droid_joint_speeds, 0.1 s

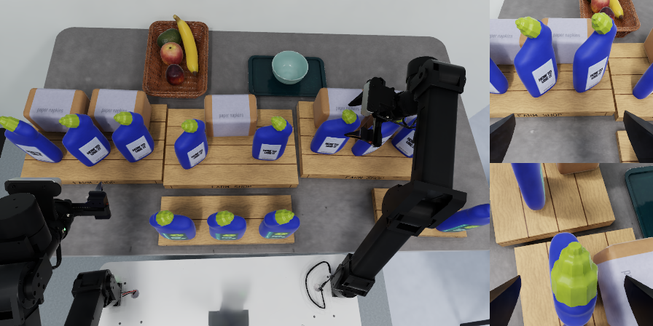R joints -16 113 119 -91 -34 -93, 390 -317 223, 20 52 -83, 97 -24 8, 83. L joints 4 38 66 -65 5 3, 197 300 293, 78 -1 -62, -1 -100 -1, 87. Camera -7 8 932, 37 -7 -93, -4 -100 6

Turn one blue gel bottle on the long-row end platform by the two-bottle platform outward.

[0.08, 0.20, -0.11, 0.01, 0.02, -0.05, 0.30, 0.00, 0.00, 0.00, 0.00, 0.00, 0.00, 0.00]
